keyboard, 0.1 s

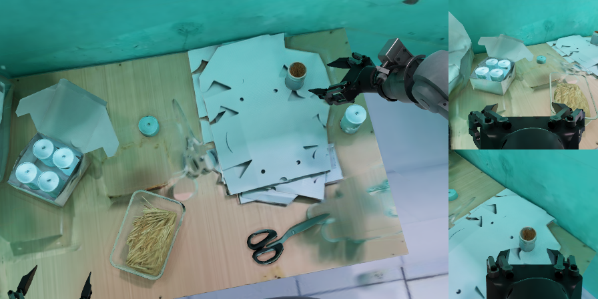R 199 1019 482, -52 76 38, 58 -1 81, 69. L -289 1003 95, 9 57 81, 99 2 -12, 97. Camera 1128, 0 95 31, 100 0 0

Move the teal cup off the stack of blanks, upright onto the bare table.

R> a1 w1
